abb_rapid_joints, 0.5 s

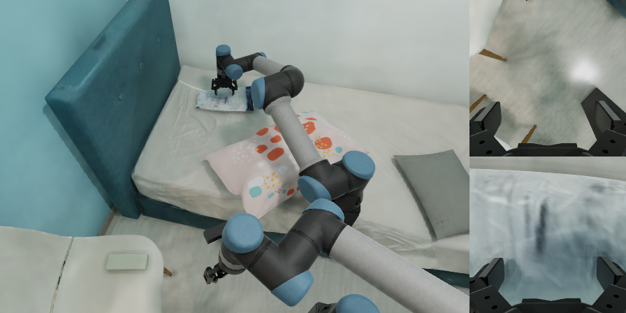R joints -232 -15 37 -112 -90 -154, 649 -852 462, 0 0 -100, 98 21 0, 85. L joints -208 -117 125 -104 -88 21, 350 225 829, 11 -2 -99, -75 -65 -7, 85. Camera 275 479 1679, 14 -59 -80, -97 -23 0
T_ROB_R: MoveAbsJ [-231.6,-15.5,37.2,-111.8,-90.0,-153.7], vmax, fine, tool0;
T_ROB_R: g_MoveTo 84.8;
T_ROB_L: MoveAbsJ [-207.9,-117.2,125.0,-104.1,-88.0,21.2], vmax, fine, tool0;
T_ROB_L: g_MoveTo 85.0;

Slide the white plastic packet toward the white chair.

T_ROB_R: MoveAbsJ [-231.5,-13.3,36.7,-113.2,-90.1,-153.2], vmax, fine, tool0;
T_ROB_R: g_MoveTo 85.0;
T_ROB_L: MoveAbsJ [-209.6,-116.2,128.9,-113.0,-87.2,23.2], vmax, fine, tool0;
